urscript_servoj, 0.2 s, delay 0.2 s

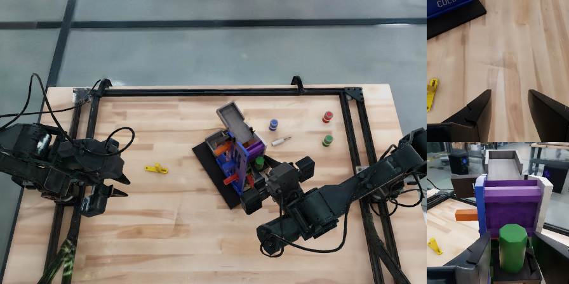R joints 27 98 76 -57 74 77, 1 -93 262, 84 48 -26, 50 -87 0, 34. L joints -11 49 53 -58 2 -12, -46 238 223, -13 -57 -81, -99 3 14, 30. Camera -310 11 1041, 43 1 -90, 0 -100 -1
servoj([0.4728, 1.7047, 1.3335, -0.9968, 1.2936, 1.3430]) # right
rq_move(146) # right
servoj([-0.1839, 0.8564, 0.9177, -1.0163, 0.0285, -0.2014]) # left
rq_move(160) # left

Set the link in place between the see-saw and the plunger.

servoj([0.5253, 1.7466, 1.4060, -1.2126, 1.2986, 1.5398]) # right
rq_move(143) # right
rq_move(159) # left
